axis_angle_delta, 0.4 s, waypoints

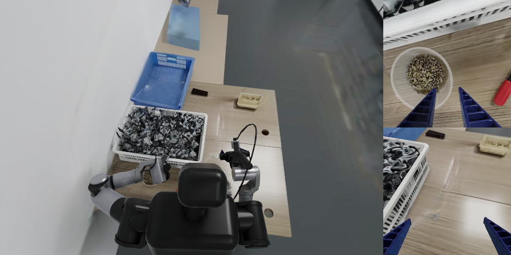R 443 -226 252, 81 10 -57, 15 -99 3, 103. L 328 198 125, 34 5 -94, -31 -94 -17, 35. Camera -155 11 1375, 56 0 -83, 2 -100 1

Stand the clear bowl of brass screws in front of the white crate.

done
